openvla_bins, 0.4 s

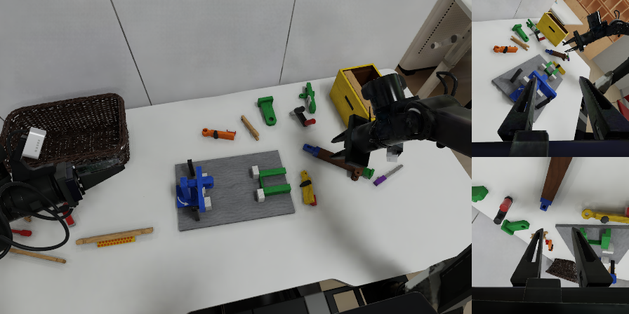R 235 -20 685, -36 19 91, -20 94 -27, 33. L -214 15 509, 84 -35 42, 51 20 -84, 50. Camera 671, 0 -51 -86

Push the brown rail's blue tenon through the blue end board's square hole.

155 142 151 100 117 186 94 128 128 128 128 128 128 140
